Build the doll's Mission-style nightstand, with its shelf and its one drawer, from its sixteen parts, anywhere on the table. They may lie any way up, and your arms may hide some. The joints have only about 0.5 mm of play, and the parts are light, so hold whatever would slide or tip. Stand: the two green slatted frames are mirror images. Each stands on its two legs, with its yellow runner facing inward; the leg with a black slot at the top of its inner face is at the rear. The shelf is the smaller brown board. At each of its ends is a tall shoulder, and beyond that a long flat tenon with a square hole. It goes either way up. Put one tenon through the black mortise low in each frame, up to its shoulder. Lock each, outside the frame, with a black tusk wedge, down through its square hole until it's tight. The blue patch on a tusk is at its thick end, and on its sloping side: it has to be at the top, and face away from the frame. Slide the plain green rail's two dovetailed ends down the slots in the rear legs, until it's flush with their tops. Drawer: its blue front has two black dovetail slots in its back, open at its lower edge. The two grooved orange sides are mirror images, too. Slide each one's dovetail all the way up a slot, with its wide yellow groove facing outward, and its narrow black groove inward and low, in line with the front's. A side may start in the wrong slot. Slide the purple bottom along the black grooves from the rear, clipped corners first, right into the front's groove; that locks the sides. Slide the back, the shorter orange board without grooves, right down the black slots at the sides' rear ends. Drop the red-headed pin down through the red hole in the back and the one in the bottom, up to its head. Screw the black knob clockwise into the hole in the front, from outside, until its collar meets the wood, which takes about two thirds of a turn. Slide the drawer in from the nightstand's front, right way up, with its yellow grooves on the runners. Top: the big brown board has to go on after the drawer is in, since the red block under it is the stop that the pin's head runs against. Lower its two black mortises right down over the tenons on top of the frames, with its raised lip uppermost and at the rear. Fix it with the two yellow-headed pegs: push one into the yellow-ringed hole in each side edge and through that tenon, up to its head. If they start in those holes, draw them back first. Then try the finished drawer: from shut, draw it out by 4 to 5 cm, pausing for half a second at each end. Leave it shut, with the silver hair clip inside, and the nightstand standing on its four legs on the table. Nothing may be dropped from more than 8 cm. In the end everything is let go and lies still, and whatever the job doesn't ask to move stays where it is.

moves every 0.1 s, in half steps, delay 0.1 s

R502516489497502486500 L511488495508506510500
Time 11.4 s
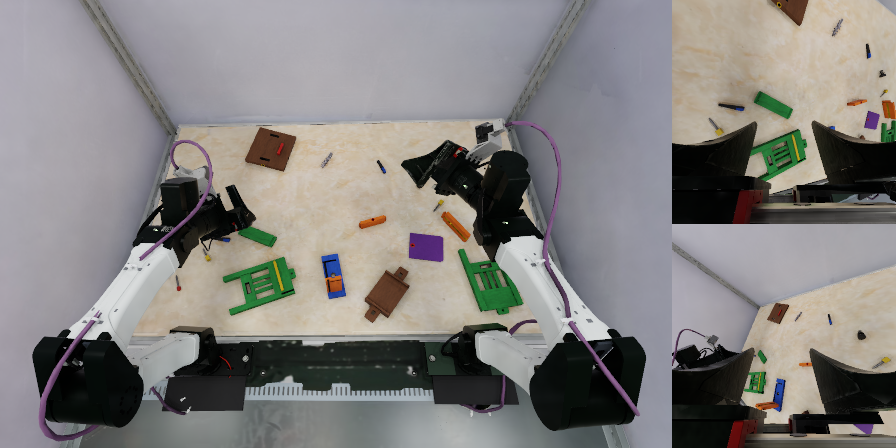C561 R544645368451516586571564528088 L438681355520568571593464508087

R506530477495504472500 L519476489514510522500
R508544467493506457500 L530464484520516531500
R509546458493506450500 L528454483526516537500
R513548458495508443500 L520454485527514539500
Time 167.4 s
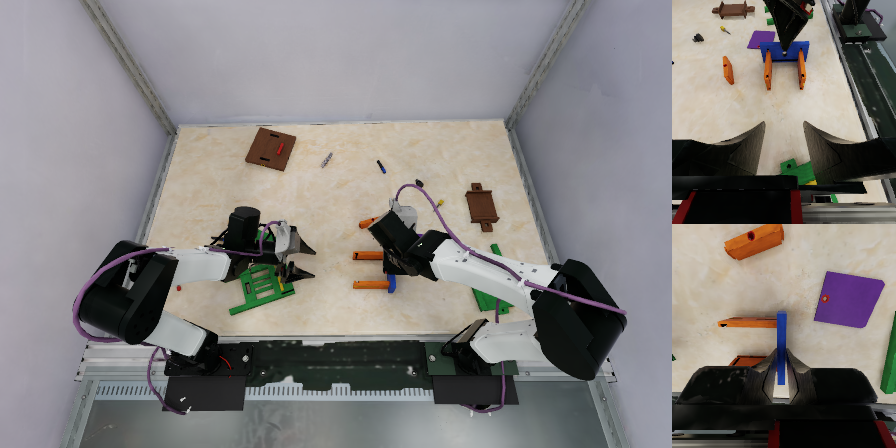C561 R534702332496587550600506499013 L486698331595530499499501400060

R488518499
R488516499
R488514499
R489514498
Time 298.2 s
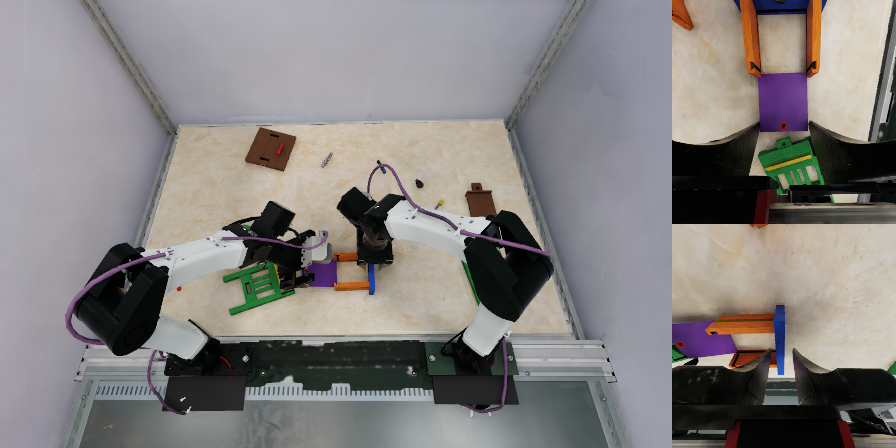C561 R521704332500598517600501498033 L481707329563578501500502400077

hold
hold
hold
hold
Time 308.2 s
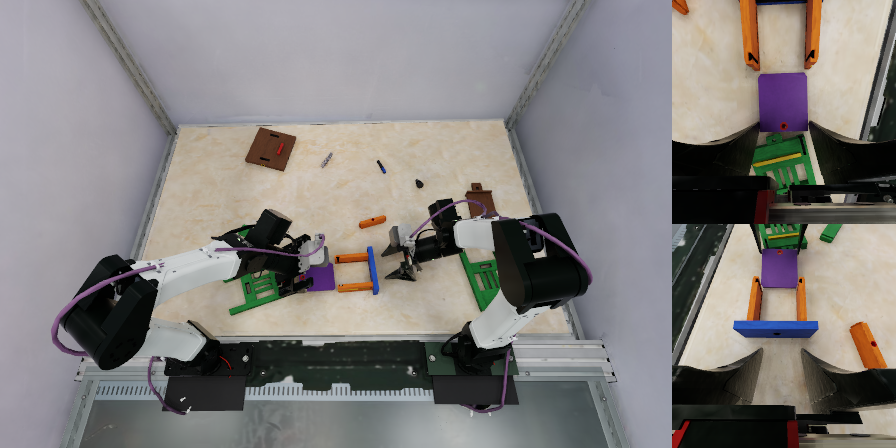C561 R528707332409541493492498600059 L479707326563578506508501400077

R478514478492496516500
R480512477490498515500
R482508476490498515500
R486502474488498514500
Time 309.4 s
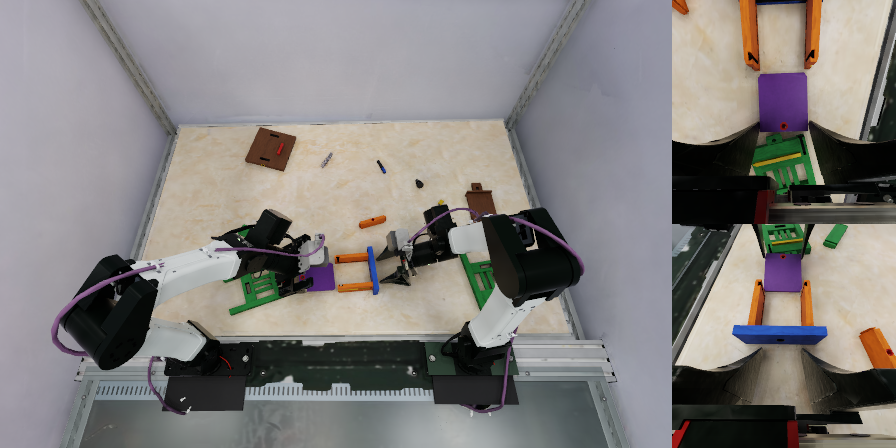C561 R525709330407535491490500600059 L479707326563578506508501400077

R500498500
hold
hold
hold
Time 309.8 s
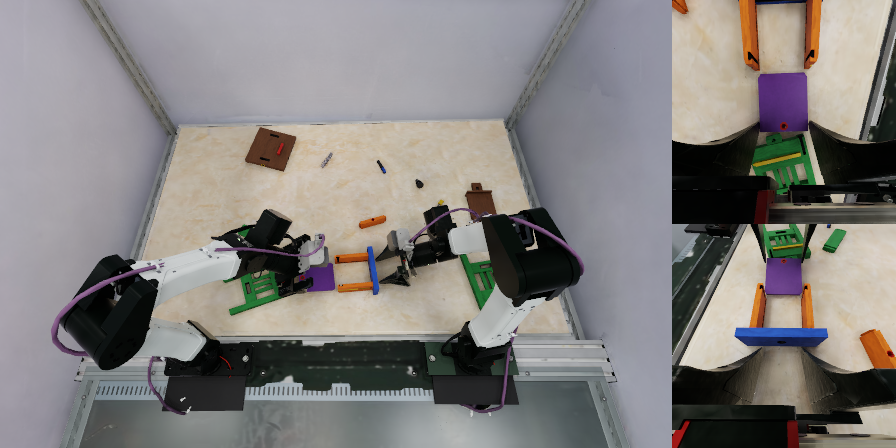C561 R525709329406534491491501600059 L479707325563578505508500400077

L503500499
L504500501502500501490
L504500501
L504500501
L504500501
L504500501
L503500502
L502500504
L501500506
L502500504
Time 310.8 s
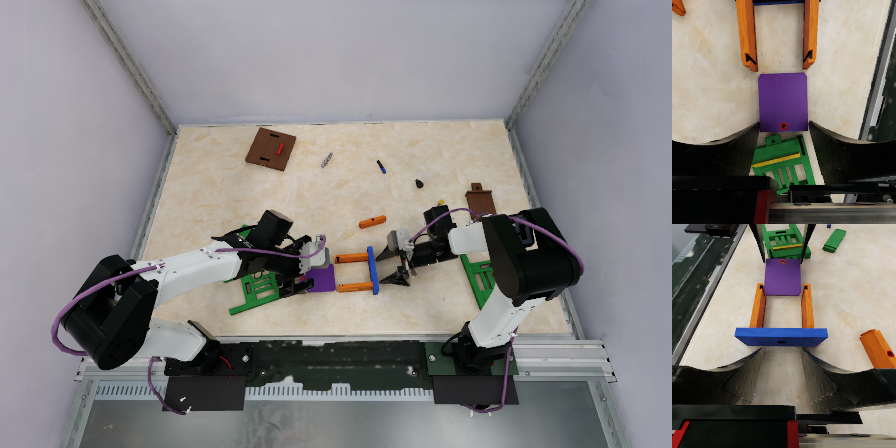C561 R525709329406534491491501600059 L479707325562578505508501400077

L502498504
L502498504
L502498504
L502498504
L502498504
L502498504
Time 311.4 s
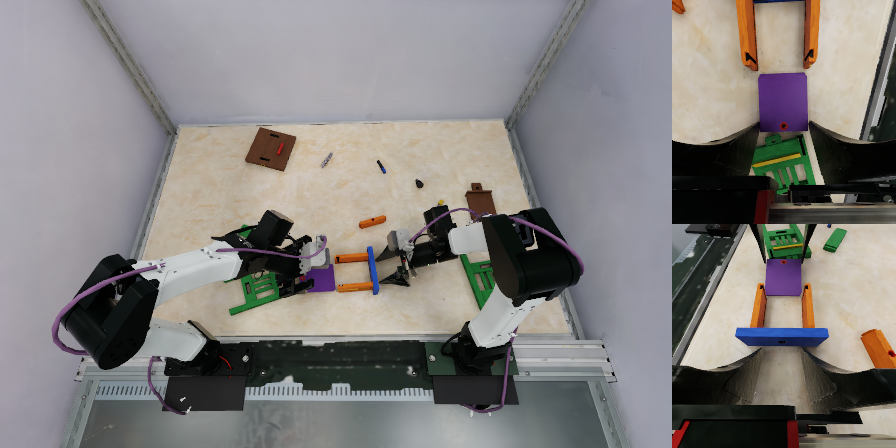C561 R525709329406534491491501600059 L479707325562578506508501400077

hold
hold
hold
hold
hold
hold
hold
hold
hold
L502498501
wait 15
R496498499
R491498499
R491498499
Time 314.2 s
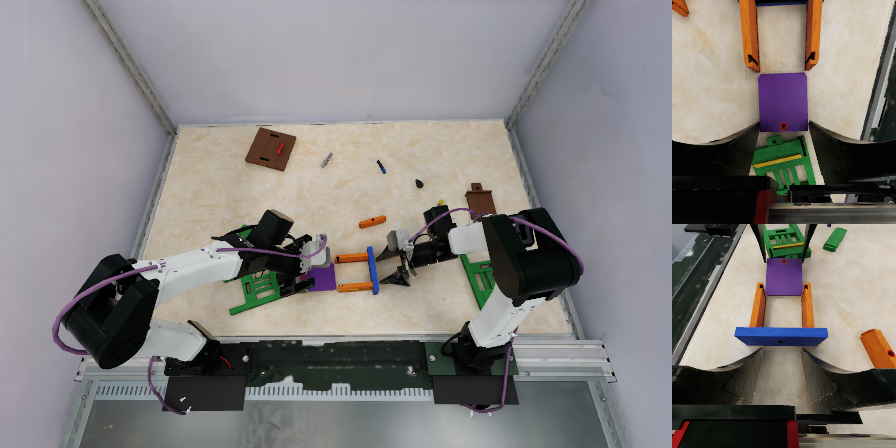C561 R525709330407535491491501600059 L480707326562578506508501400077

R488498499
R486498496
R483500493
R481500492
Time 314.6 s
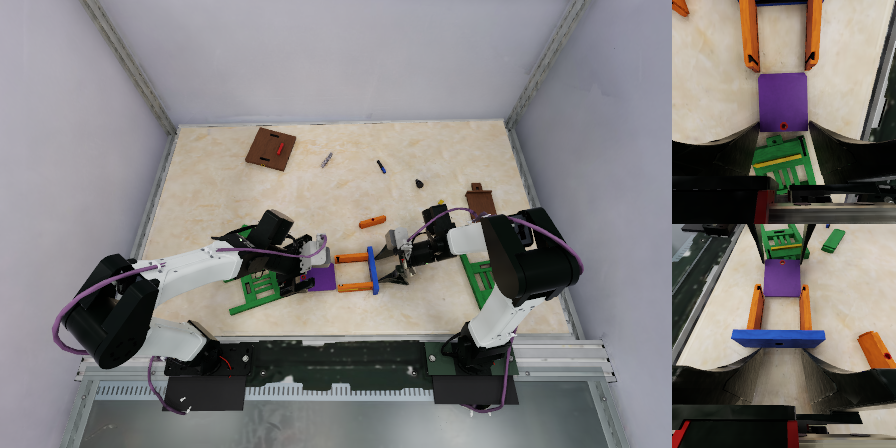C561 R523709331407535491491500600059 L480707326562578506508501400077

R482500491
R483500489
R483500489
R485500487
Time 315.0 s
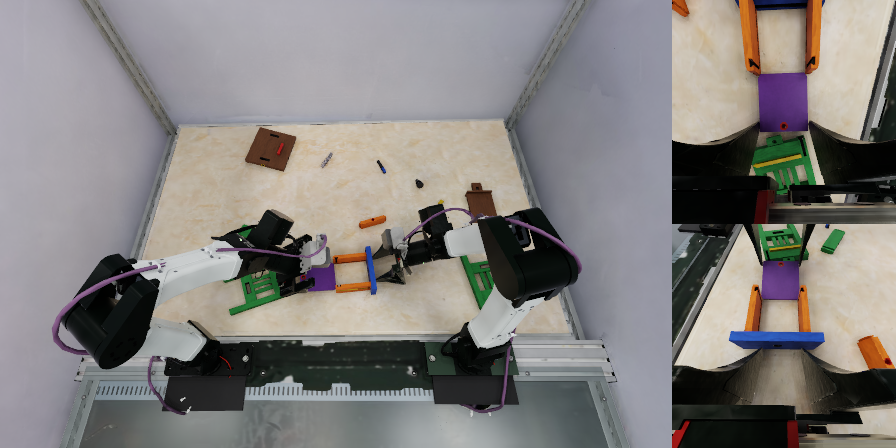C561 R521709331407535491491500600059 L480707326562578506508501400077

R489500488
R493498488
R493498488
R494498487
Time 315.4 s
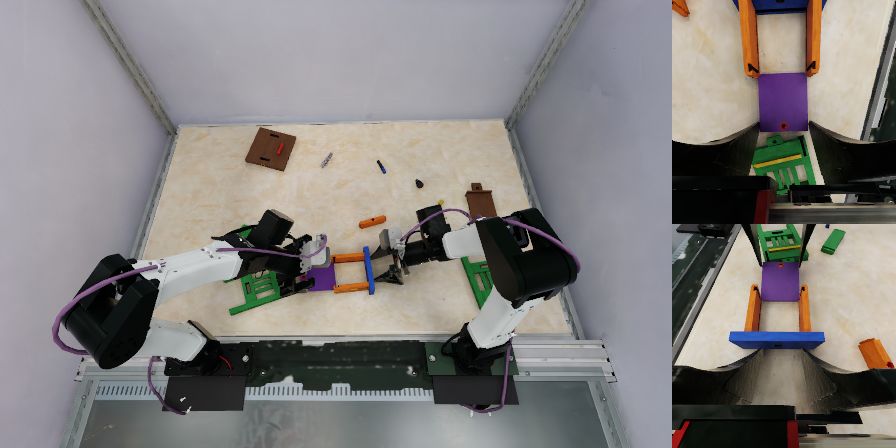C561 R520709331407535492491500600059 L480707326562578506508501400077

R496498488
R497498493
R498498496
hold
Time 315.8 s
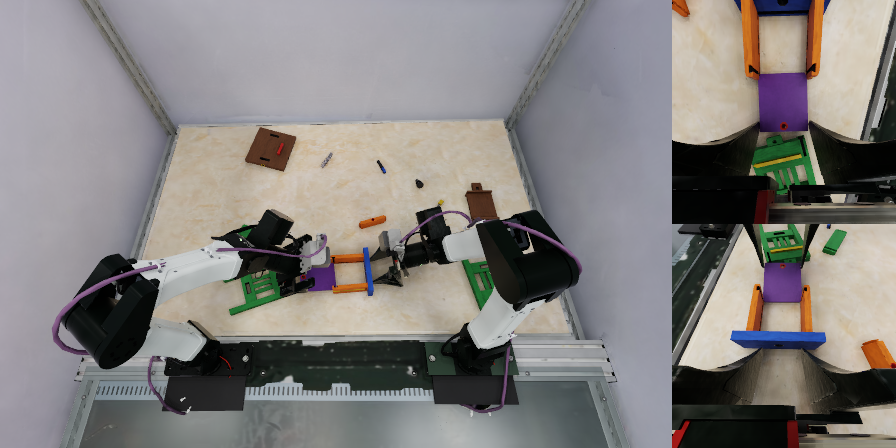C561 R520709330407535492492501600059 L480707326562578506508501400077

hold
L500502500499500497490
L501504503500500493490
L502506501502502489490
L504508501502502487490
L507510500501504484490
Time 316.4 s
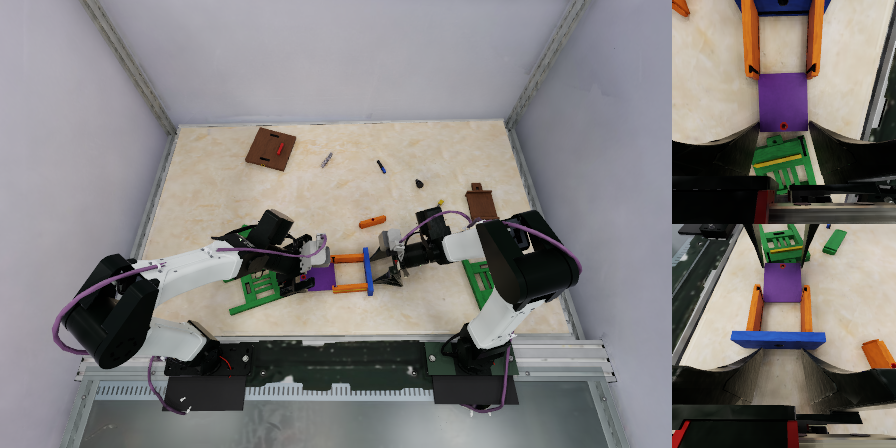C561 R520709330407535492492501600059 L480707326563577506508501400077

L507510500502504482490
L509510501503506481490
L510510499505506482490
L512510501505506482490
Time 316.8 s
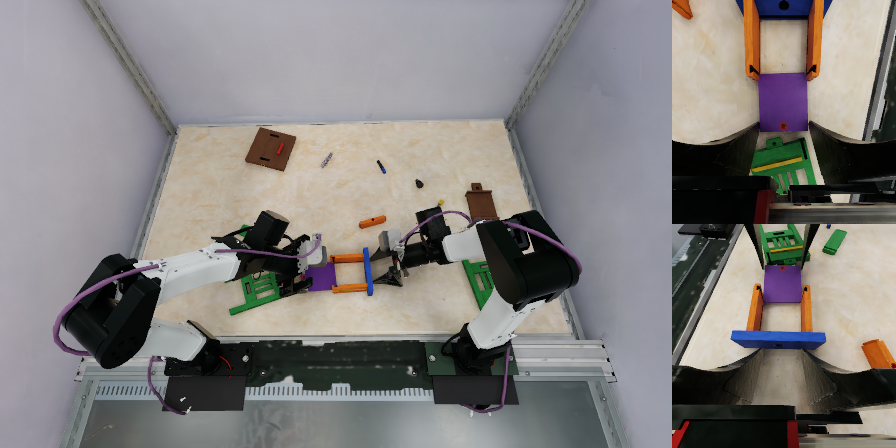C561 R520709330407535492492501600059 L480708326567574506509500400077

L512510501505506482490
L514508500504506483490
L517506497503506488490
L516504494501506491490
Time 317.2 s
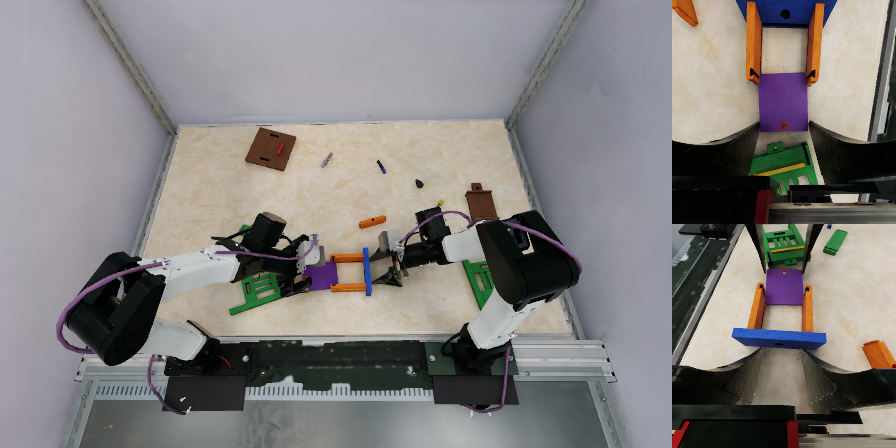C561 R520709329407535491491501600059 L481709327571570507508501400077

L513502492500506493490
R503500502 L514502490500504493490
R503500502 L515502488499504494490
R503500502 L512500489499504494490
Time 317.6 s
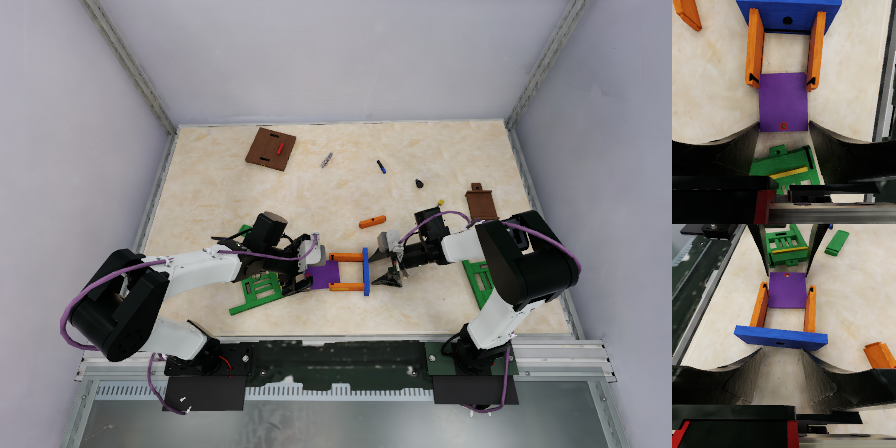C561 R519709329407535491491501600059 L482709328572569507508502400077

R503500502 L508502488498504496490
R503500502 L506502492
L506502492
L506502492
L506500492
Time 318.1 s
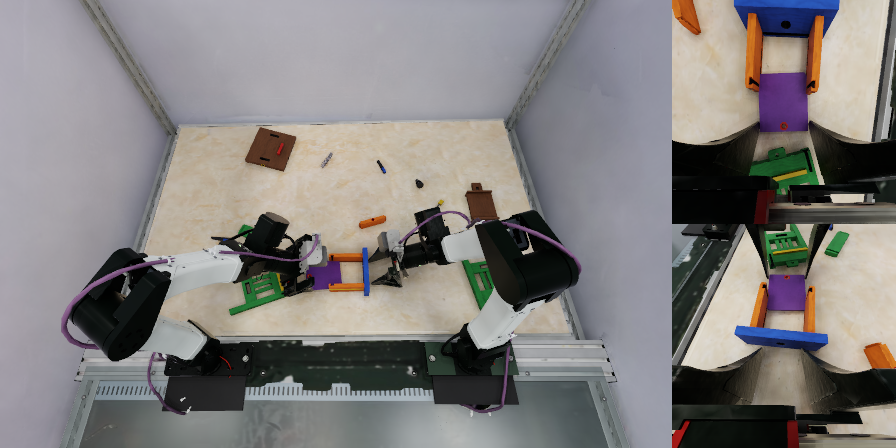C561 R519709329407535491490501600059 L483709327572569507508502400077

L503502492
L501502491
L500502493
L499502494
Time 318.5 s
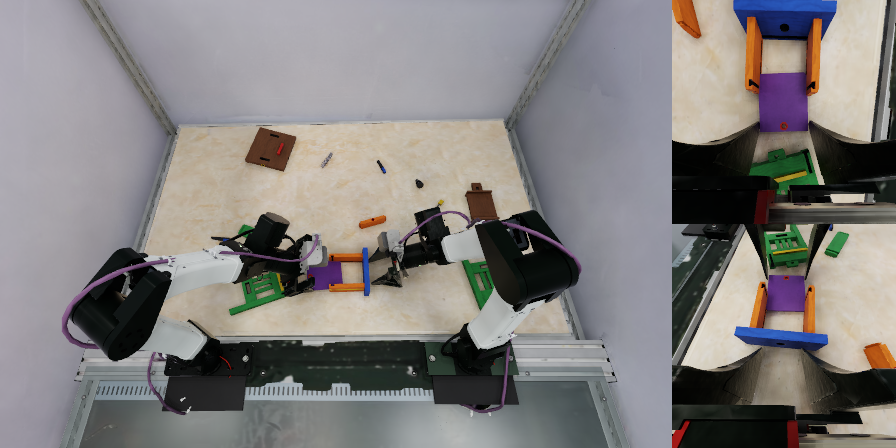C561 R519709329407535491490501600059 L484709327573568506507502400077

L499502497
hold
hold
hold
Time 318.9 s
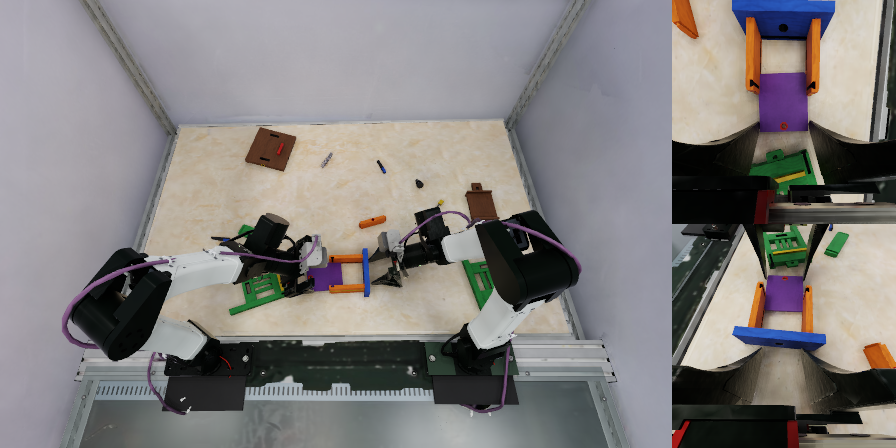C561 R519709329407535491490501600059 L484709326574568505506501400077

hold
L502500501502502501490
L503500502
L507500504502506501490
L508500506502506501490
L512498508503508499490
L511498509502508501490
L512496511503508502490
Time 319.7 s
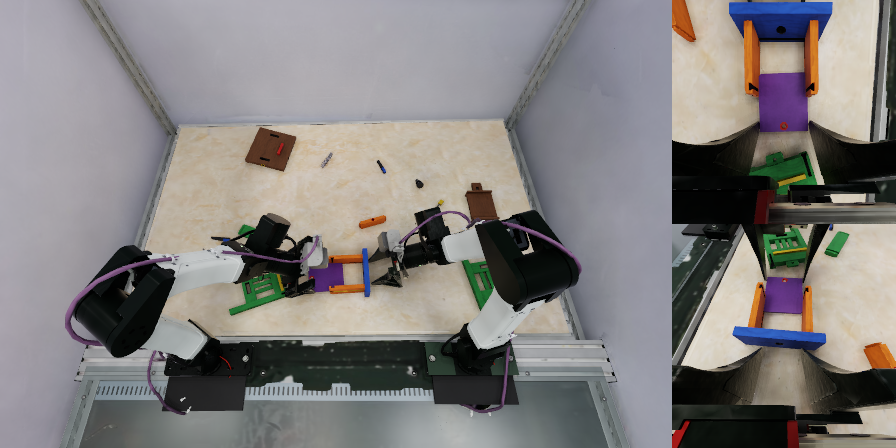C561 R519709329407535491490501600059 L485710326574567504504501400077

L511496509502508504490
L507496507502506504490
L506496506502504504490
L504496505
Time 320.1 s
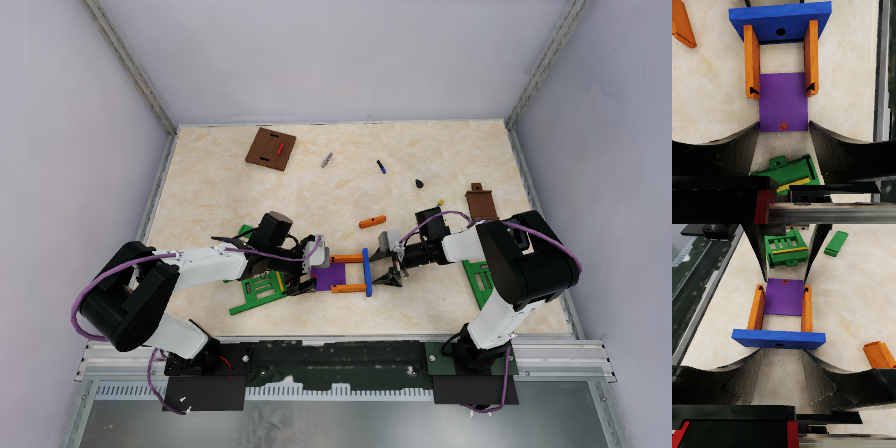C561 R520709329407535491491501600059 L486710327575566502502501400077

L502496504
L502496504
L502496504
L501498506
L498498506
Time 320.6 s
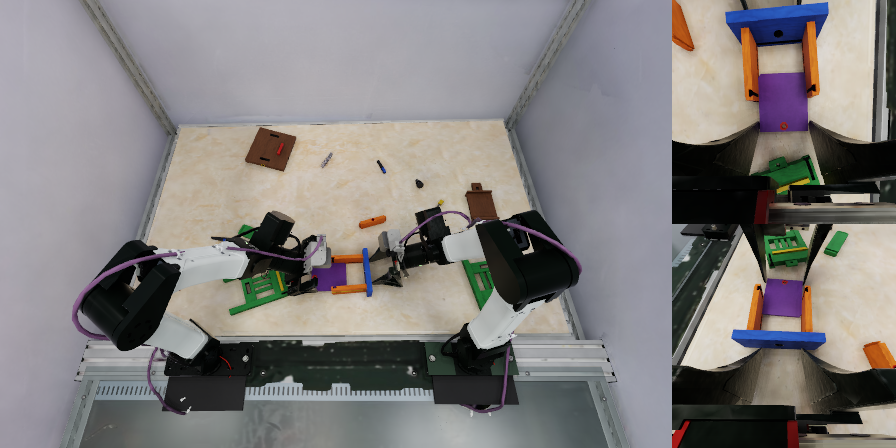C561 R520709329407535491491501600059 L487709327574567501500501400077

L498498506
L498498506
L498498506
L498498506
L498498506
L501498506
L503498502500496500490
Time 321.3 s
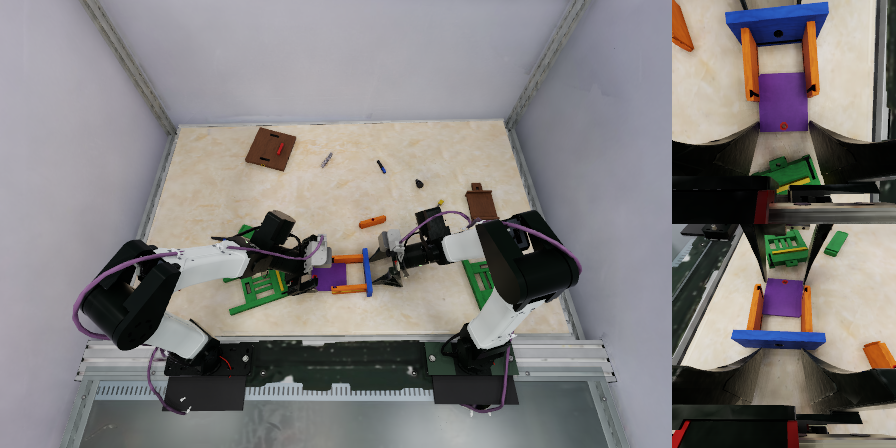C561 R520709329407535491491501600059 L487709327574568501500501400077

L507498500
L509498497500494500490
L509498497498492499490
L509498497498490499490
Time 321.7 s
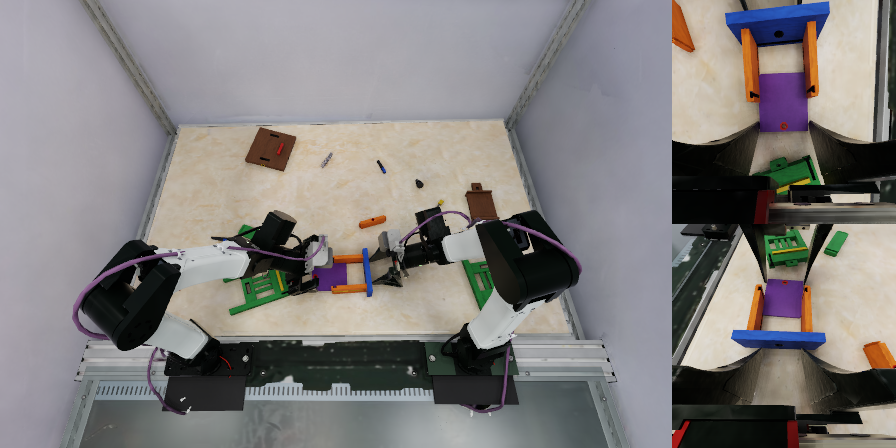C561 R520709329407535491491501600059 L487709327573568501500502400077

L509498497498490499490
L508498496498490499490
L505498496499492497490
L504498498499492497490
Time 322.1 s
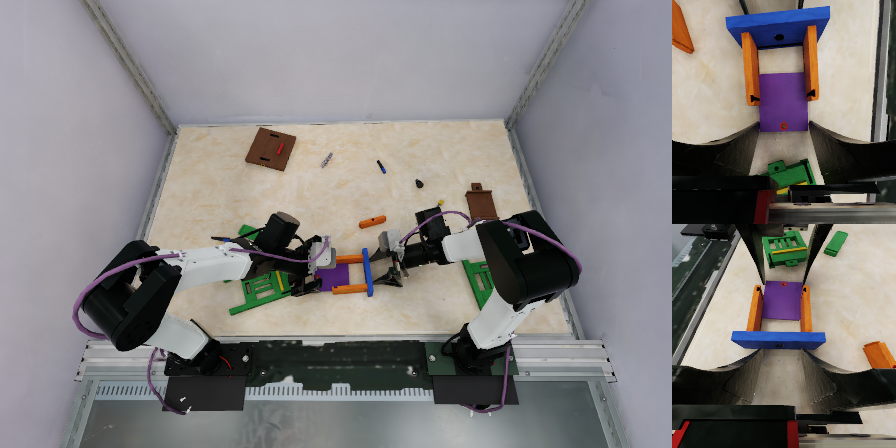C561 R520709329407535491491501600059 L488709326573569502502501400077

L501498498499494497490
L501498498501494498490
hold
hold
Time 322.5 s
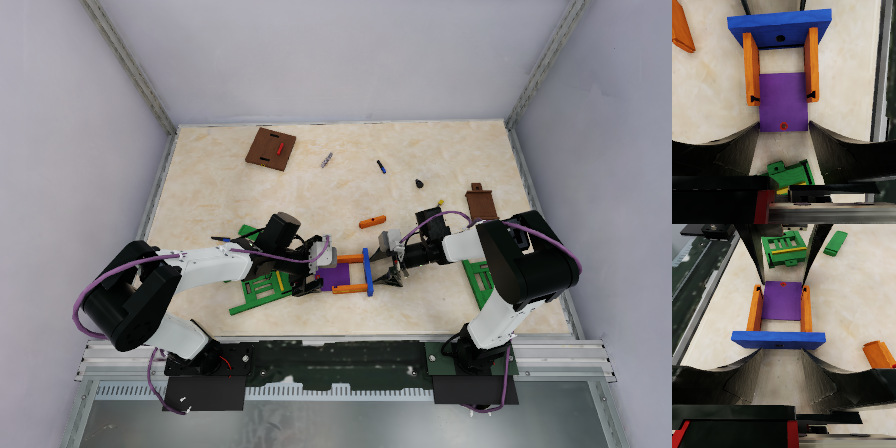C561 R520709329407535491491501600059 L489709327573569504504501400077

L498500496
L498502496
hold
hold
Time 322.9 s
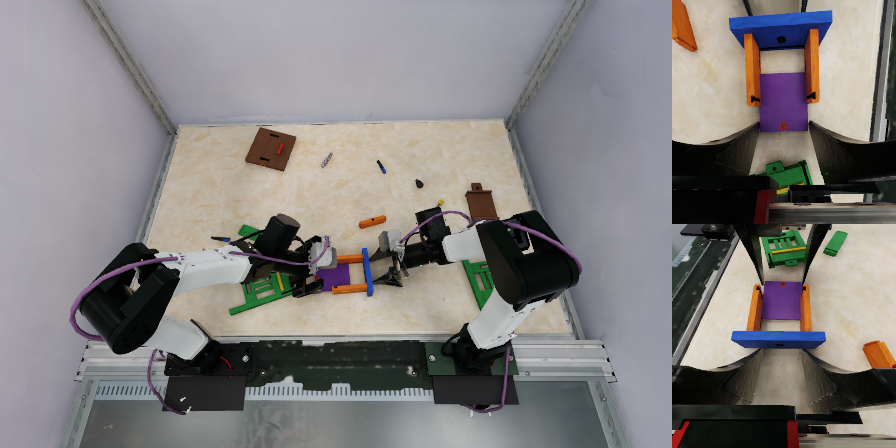C561 R520709329407535491491501600059 L489709326573568505506502400077

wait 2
L503500499
L506500499
L508500498
L510500499
L511500502498498499490
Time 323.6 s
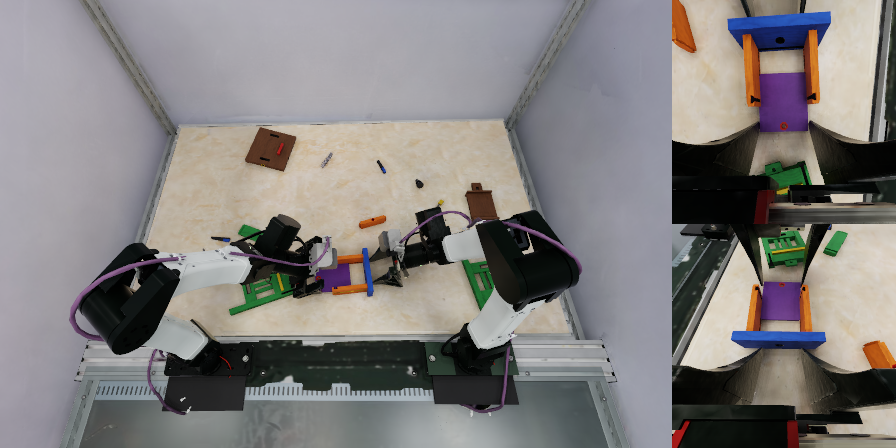C561 R520709329407535491491501600059 L489709326573568505505502400077

L511500502
L511502505
L514502504
L511502505
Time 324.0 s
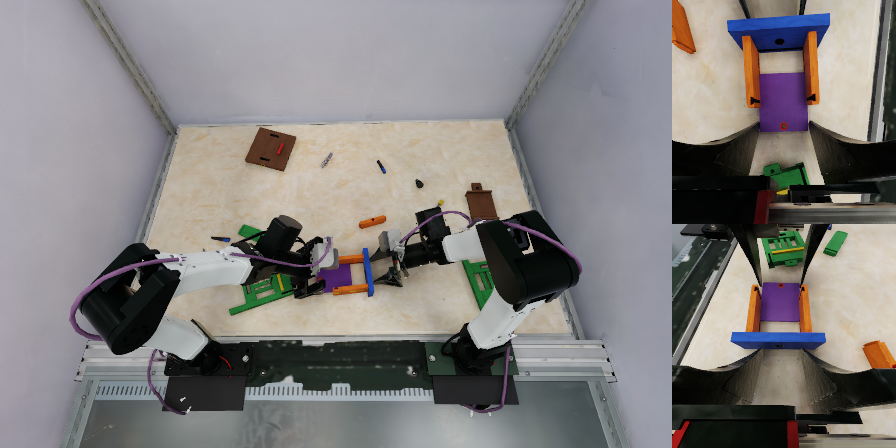C561 R520709329407535491491501600059 L490709325573568506506501400077

L511502505
L510502507
L508502506
L508502506
L508502506
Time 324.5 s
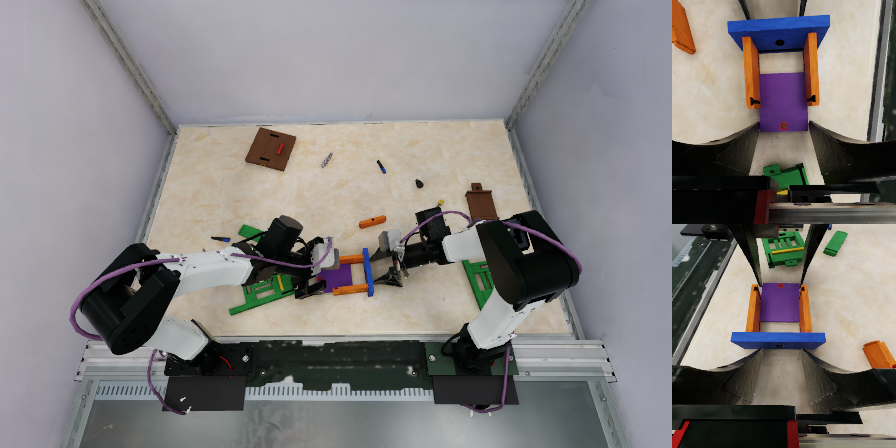C561 R520709329407535491491501600059 L490709325573568506507501400077

L508502506
L507500504
L505498503
hold
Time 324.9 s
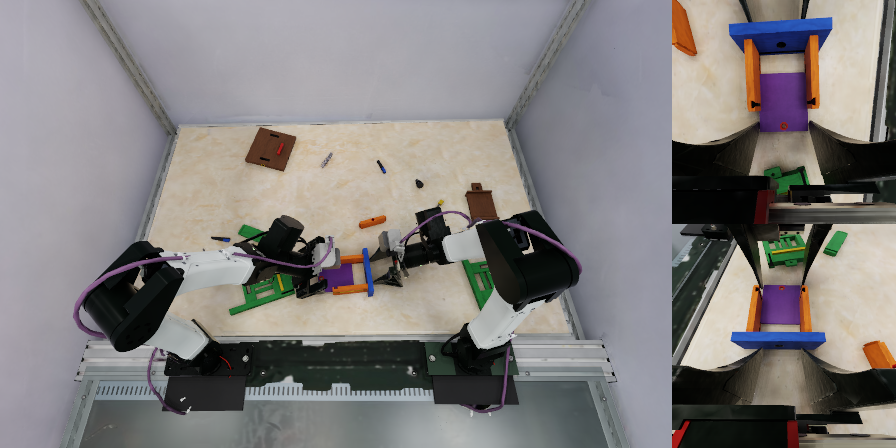C561 R520709329407535491491501600059 L491710326573568506507502400077

hold
hold
hold
hold
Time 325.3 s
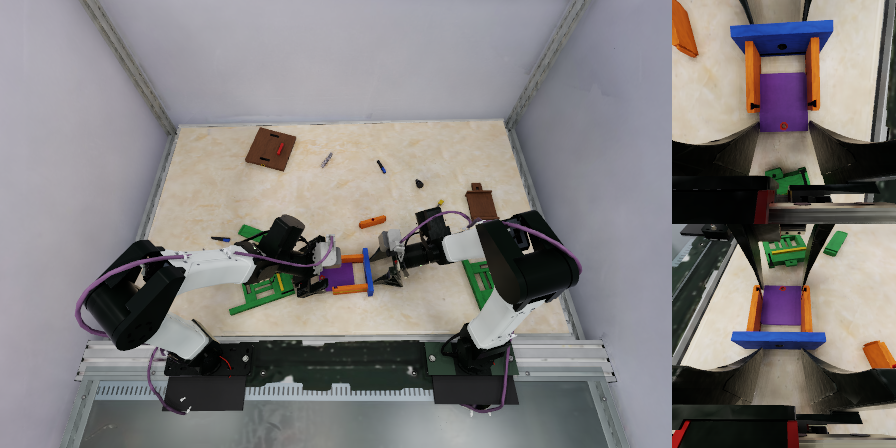C561 R520709329407535491491501600059 L491709326573568506507502400077

L502500497
L504500498
L508500498500498500490
L510500499
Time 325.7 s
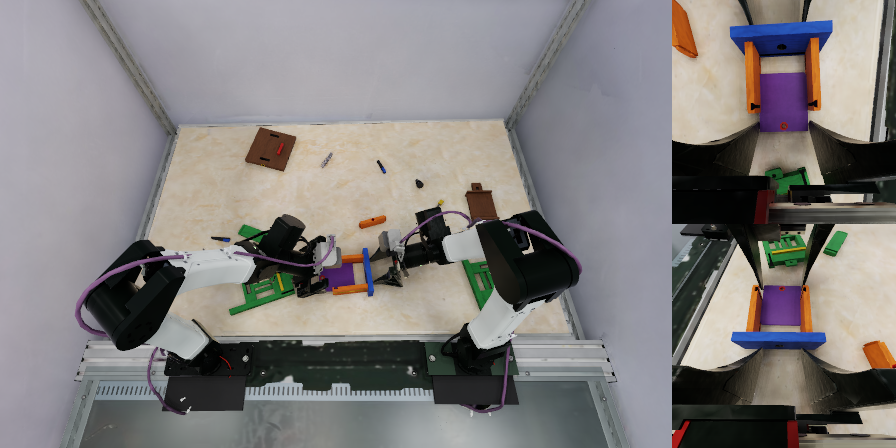C561 R520709329407535491491501600059 L492709326573568506506501400077

L512500501
L509500504
L510498507
L510498507
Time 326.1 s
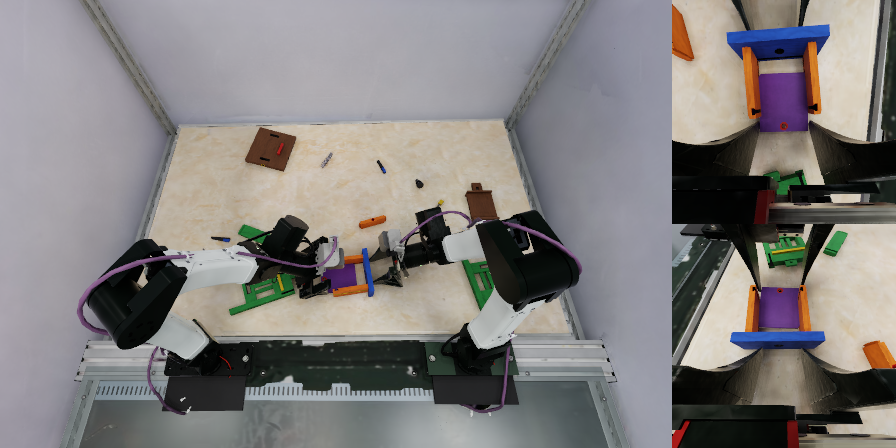C561 R520709329407535491491501600059 L493709325573568505506500400077

L510498507
L507500507
L504500508
L503500507
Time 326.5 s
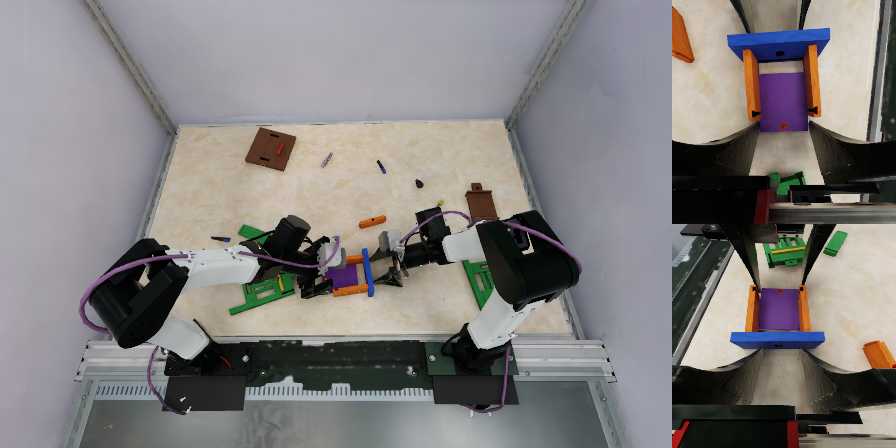C561 R520709329407535491491501600059 L494709325573568505506500400077

L503500507
L503500507
L503500507
L501498506
L499498504
hold
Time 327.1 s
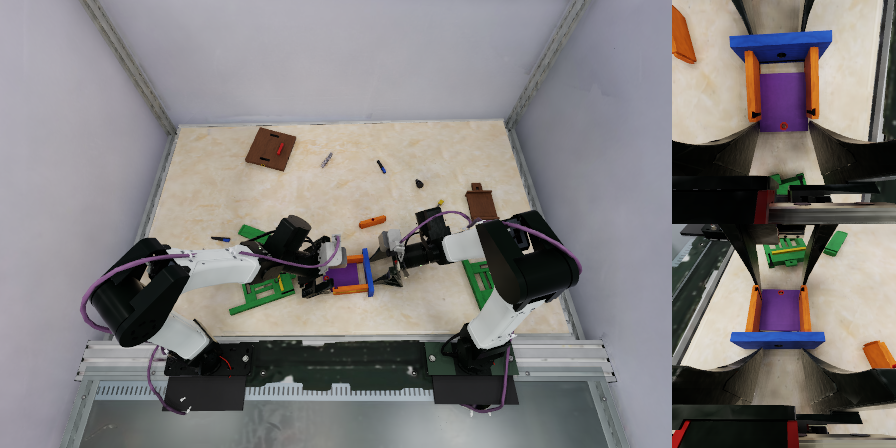C561 R520709329407535491491501600059 L494709326573568506507501400077

hold
hold
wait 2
L500500500500500500514
L500500500500500500511
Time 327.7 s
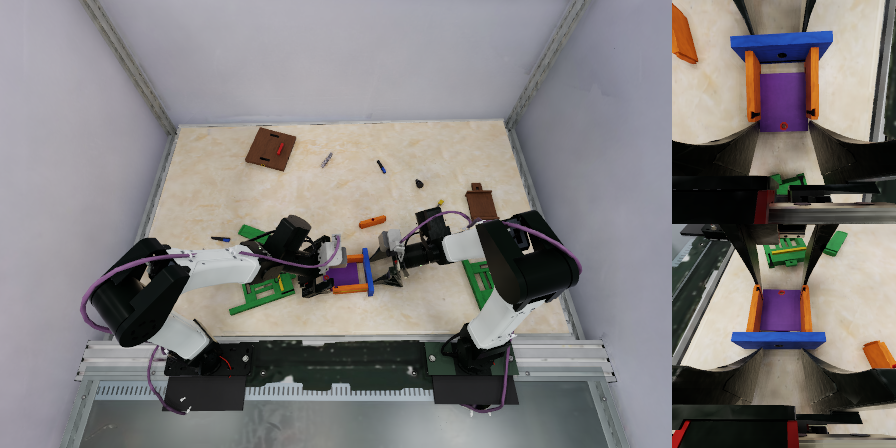C561 R520709329407535491491501600059 L494709326573568506507501400077

L500500500500500500510
hold
L498502496
L498502496
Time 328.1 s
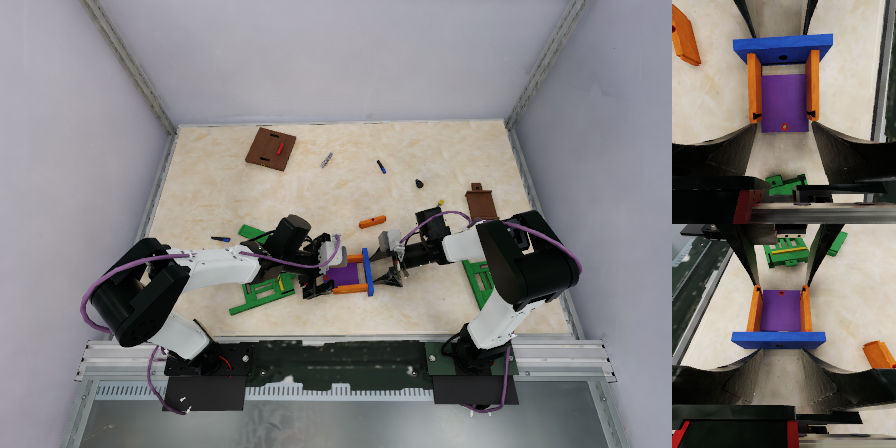C561 R520709329407535491491501600059 L495709327574567507508502400087

L498502496
L488496497
L481488497
L470478494
L463470494
L468478493
L475492491
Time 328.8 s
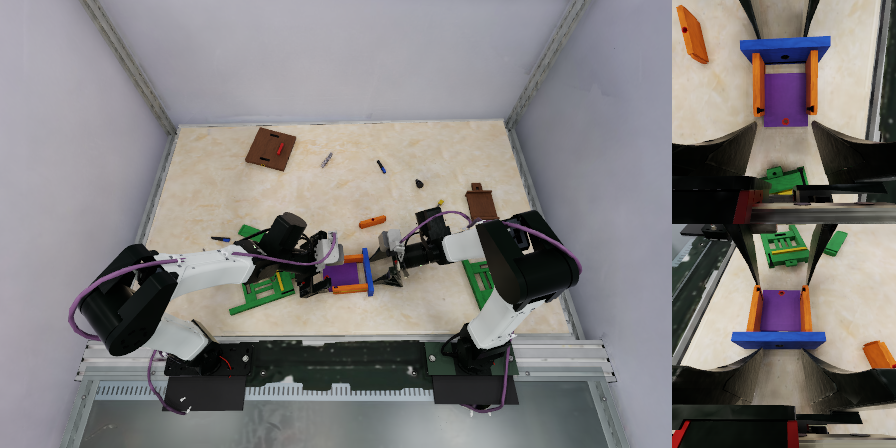C561 R520709329407535491491501600059 L492704328574567510510503401087

L486504486495506504500
L488506485495506504500
L491504489496506502500
L492502490
